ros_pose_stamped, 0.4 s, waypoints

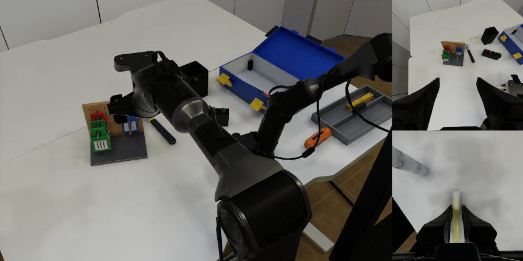R 249 9 13, 6 16 -98, 94 -35 0, 18. L 335 281 297, 64 -11 -76, -24 -97 -6, 77. Camera -230 524 803, 61 -41 -68, -56 -83 0
right_pose: {position: {x: 0.2486, y: 0.0087, z: 0.0132}, orientation: {x: -0.819, y: -0.566, z: -0.073, w: 0.050}}
right_gripper: {position: 0.0181}
left_pose: {position: {x: 0.3353, y: 0.2806, z: 0.2965}, orientation: {x: 0.929, y: -0.124, z: 0.347, w: 0.014}}
left_gripper: {position: 0.0765}

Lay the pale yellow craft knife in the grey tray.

right_pose: {position: {x: 0.2548, y: -0.0055, z: 0.0302}, orientation: {x: -0.819, y: -0.568, z: -0.070, w: 0.045}}
right_gripper: {position: 0.0000}
left_pose: {position: {x: 0.4470, y: 0.2581, z: 0.2371}, orientation: {x: 0.937, y: -0.160, z: 0.308, w: 0.037}}
left_gripper: {position: 0.0688}
